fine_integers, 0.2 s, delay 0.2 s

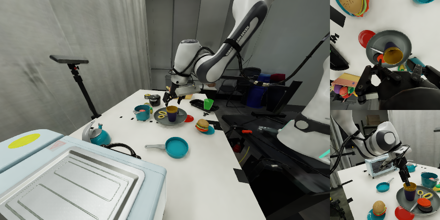R 570 -217 132, 17 -25 -95, 86 52 2, 88. Camera 579 334 399, 6 -87 -49, -100 -7 0
56992,-21679,13214,14080,24896,-1919,8839

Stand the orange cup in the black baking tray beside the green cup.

57426,-22059,11597,14229,24795,-2154,8860
